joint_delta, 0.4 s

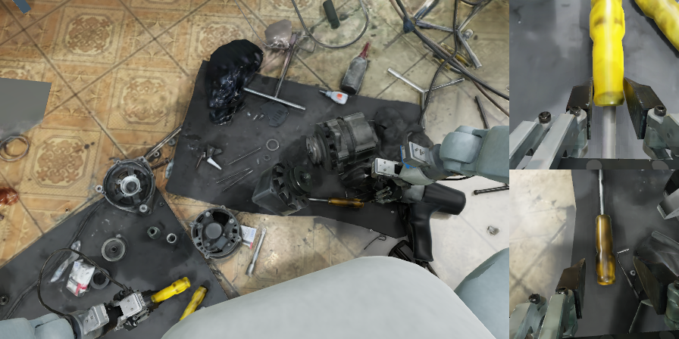R joints 0 19 -94 82 46 9 -29, 288 -341 89, 9 51 -86, 91 -39 -13, 45. L joints 9 -33 111 -80 -36 -28 -1, 203 238 20, 12 -63 -76, -99 -17 -1, 26. Camera 100 13 1183, 29 -9 -95, -31 -95 0

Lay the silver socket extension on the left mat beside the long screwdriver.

R500500500500500500500499 L504499497505498498505514
